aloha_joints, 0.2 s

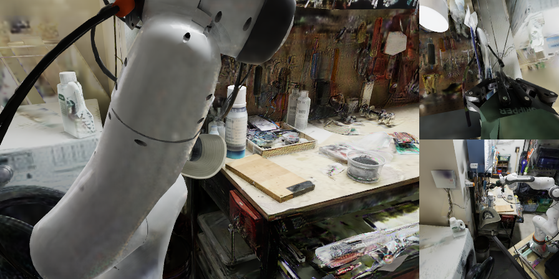R joints 88 -27 -61 -117 33 157 -52, 622 263 416, 50 75 -44, -76 62 19, 10. Camera -291 -325 504, 80 47 -37, 51 -86 0
[1.535, -0.464, -1.071, -2.047, 0.569, 2.738, -0.905, 0.11]

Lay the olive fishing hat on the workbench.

[1.473, -0.455, -0.999, -2.037, 0.541, 2.720, -0.854, 0.00]
